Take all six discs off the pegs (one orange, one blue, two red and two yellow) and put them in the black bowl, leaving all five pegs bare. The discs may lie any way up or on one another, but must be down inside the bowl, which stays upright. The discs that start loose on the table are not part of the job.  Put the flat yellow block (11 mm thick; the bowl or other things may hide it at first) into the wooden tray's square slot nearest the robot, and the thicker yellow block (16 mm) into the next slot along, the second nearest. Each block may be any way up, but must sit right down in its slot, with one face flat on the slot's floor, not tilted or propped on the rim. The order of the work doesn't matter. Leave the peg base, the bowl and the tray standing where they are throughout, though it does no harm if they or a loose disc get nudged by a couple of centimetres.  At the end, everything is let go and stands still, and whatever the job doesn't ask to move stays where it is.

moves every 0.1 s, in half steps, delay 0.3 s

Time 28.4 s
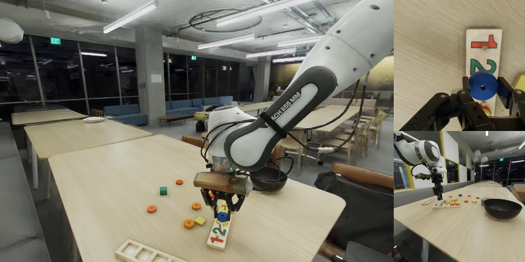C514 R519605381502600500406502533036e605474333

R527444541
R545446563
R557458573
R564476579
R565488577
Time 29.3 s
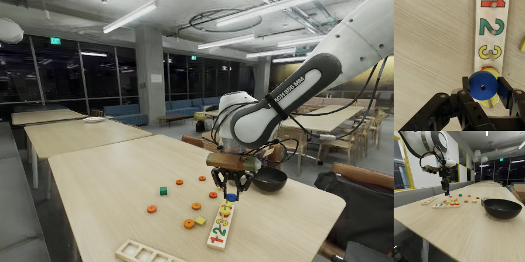C514 R529596396503600499406503534036e611472333

R566500574
R564500575
R560500576
R559500579
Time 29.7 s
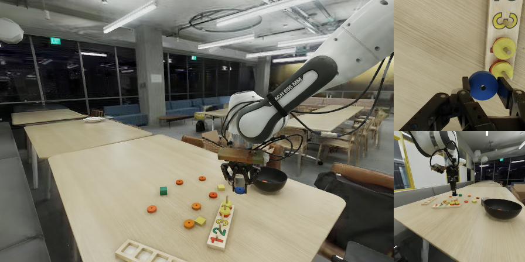C514 R539596407503600499406503534036e613472335

R556500582
R555502585501496504490
R554504587
R554506589
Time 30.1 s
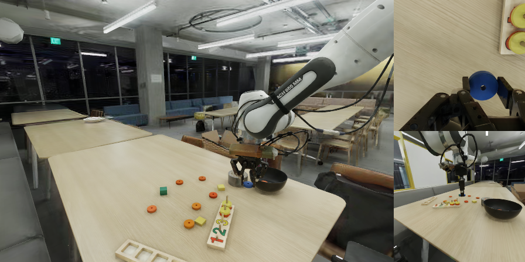C514 R549596417502600499406503534036e615472337

R555508591
R556510593
R556510593
R555510591
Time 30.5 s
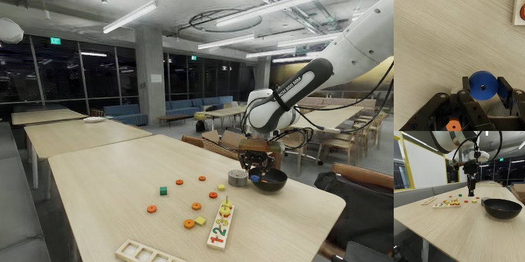C514 R558595427501600499406501534036e615473339

R555516591
R557522590
R556528588
R546548577498498501490
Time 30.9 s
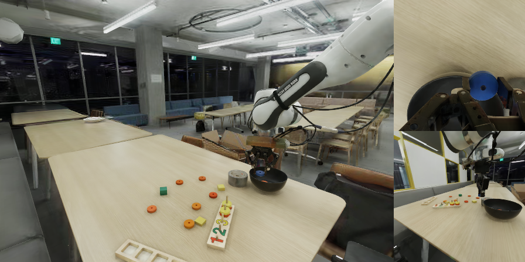C514 R567595439501600500406501534036e615474344

R534560562
R522566552
R514562546
R511552543
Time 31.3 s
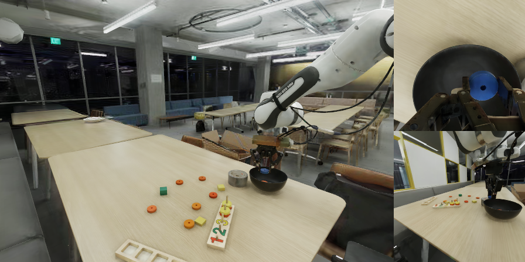C514 R576598448500600499406501534036e614477349

R509544537
R505538532
R504534528505498502490
R503530527505498502490
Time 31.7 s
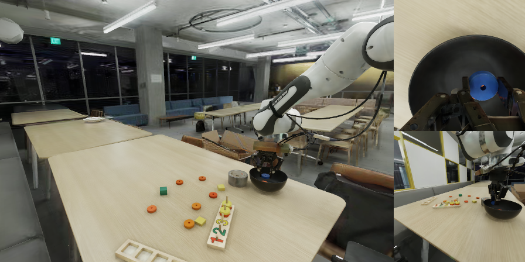C514 R578606451501600497406502534036e611480355

R502530525
R504530524
R504528524
R503524522505496502514
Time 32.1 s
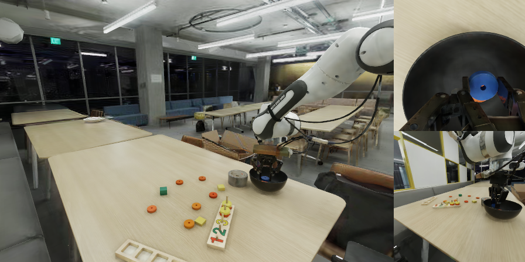C514 R578609452501600497406502534036e610482357

R503518522505498502513
R503514522503498503513
R503512520503498503508
R503510520
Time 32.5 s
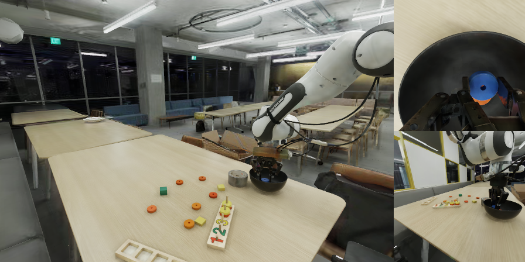C514 R578612453501600498406501534039e609482358

R503510520
R503510520
R503510520
R503510520
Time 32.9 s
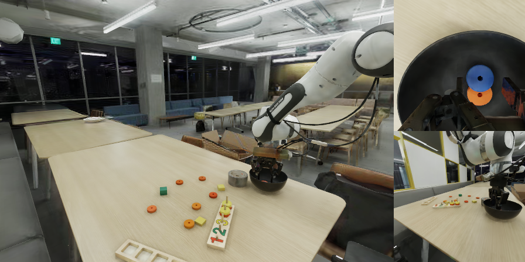C514 R578612453500600498406501534049e609483358

R502510518
R500510513
R498506507
R497502503
hold
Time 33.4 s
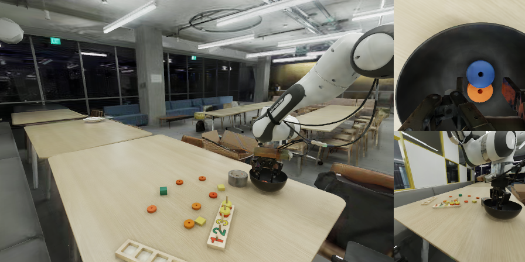C514 R579613454500600499406500533049e609483359

hold
hold
hold
hold
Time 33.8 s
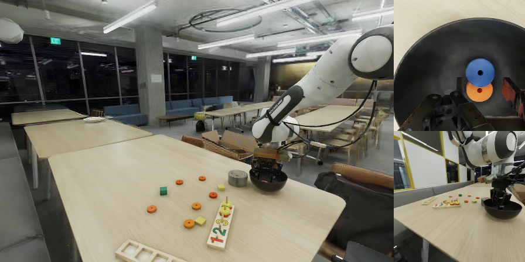C514 R579613455499600499405500533049e609483359

R499474496
R496448495
R482416479
R470390457
R454402434
R446422419
R451452415497502492500
R456478410497502492506
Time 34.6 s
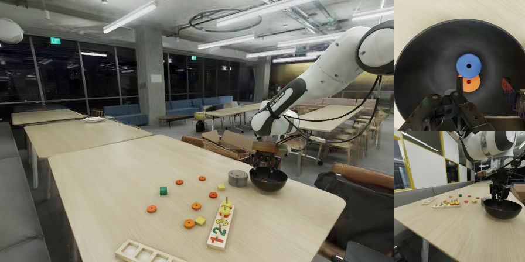C514 R575604455497600500405497532049e610481356

R458490409499502492506
R461494412499504492505
R459494413499504492500
R455494414500504494500
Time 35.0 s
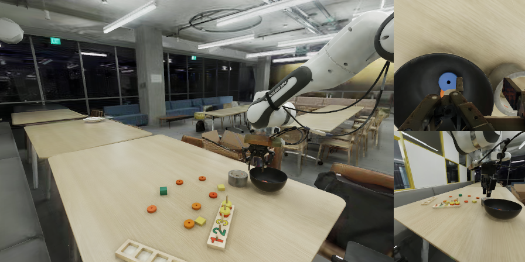C514 R563597447496600500405497531053e611477349

R459492419502502493500
R459492419502502493506
R457492420502502495506
R460494423502504495500
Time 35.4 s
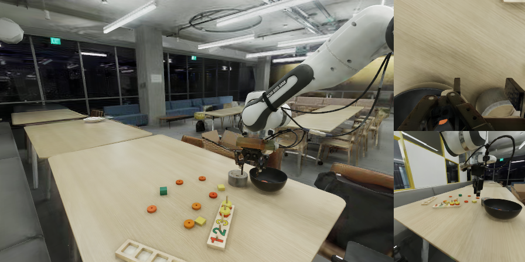C514 R554597436497600498405498531056e610476346

R460494423504504494500
R458494423504504494500
R460494427504504494500
R457496426505502496500
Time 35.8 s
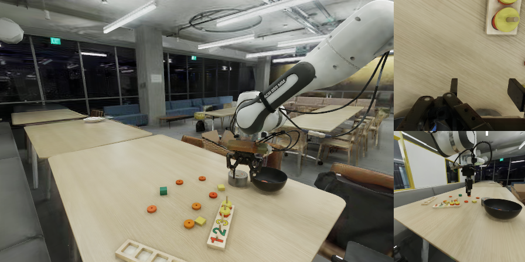C514 R544597426498600497405498531062e609475343

R455498427505502496500
R461500431505502496500
R462518435504504494500
R466536438504504494500
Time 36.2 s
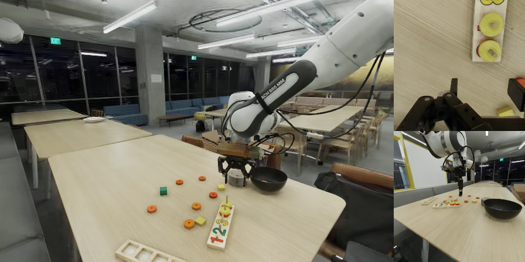C514 R534597416498600497405499531062e608475340

R471546447507504495500
R483562464507502495500
R495568479505502496500
R504566488504502494500
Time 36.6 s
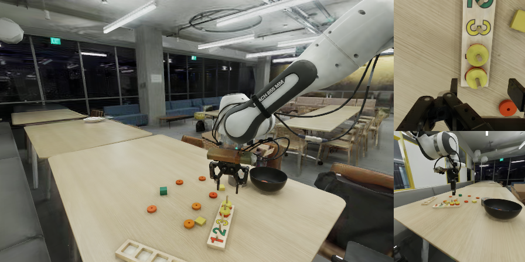C514 R526599406498600497405499531062e606475339

R508558493504504494500
R506548494505504496500
R506530494505502496500
R508524493505502496500
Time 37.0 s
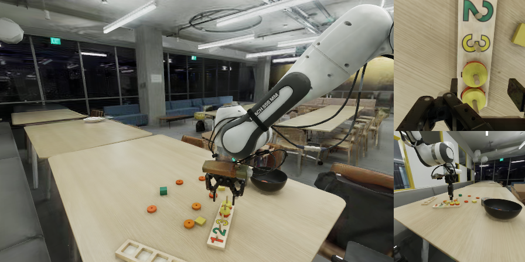C514 R523608403498600497405499531062e602477341

R508520493505502496500
R509520495505502496500
R511522494505502496500
R511524494505502496500
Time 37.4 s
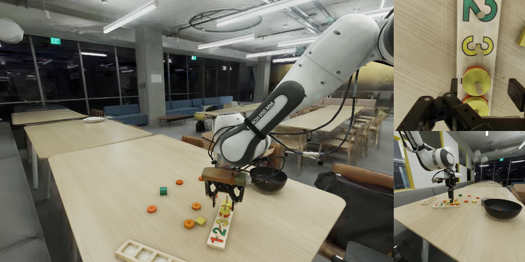C514 R523613403498600497405499531062e599479343

R513524494505502496500
R513518494505502496500
R511512494503502497500
R511506494
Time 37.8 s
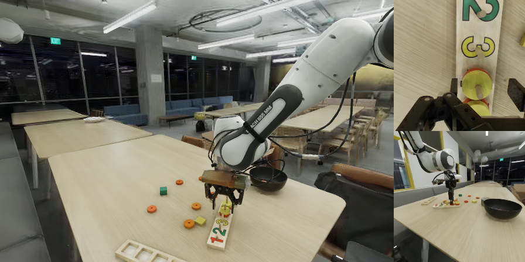C514 R523615403498600498405499531062e598480343

R511504494
R511502494
R511502494
R511502494
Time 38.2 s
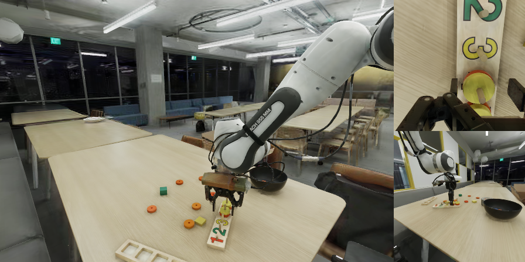C514 R523617403498600498405499531062e597481344

R511502494
R511502494
R511502494
R509500495
R507498495
R504496499
R504494501
R503492503
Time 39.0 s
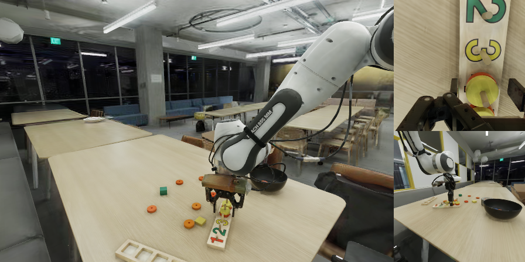C514 R523618402499600498405500532062e597481344

R503492503
R503492501
R503492501
R503492501
R503492501
R503492501502500499460
R503494501502500499460
R504496499500500500460
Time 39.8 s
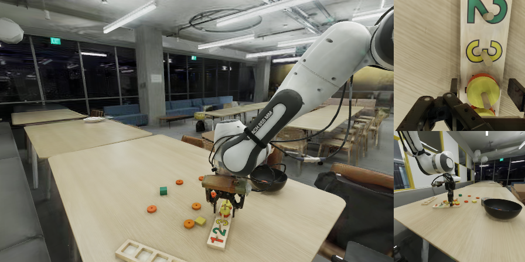C514 R524618402500600499405500532062e597481344

R504498499500500500460
R504498499500500500460
R502498499499500498464
R502498499499500498464
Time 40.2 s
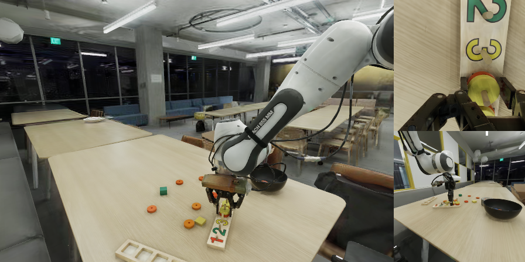C514 R524618402500600500405500532039e597480343

R502498499499500498464
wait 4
R506486494497500497490
R511474488496500495490
R509448490
R506424494
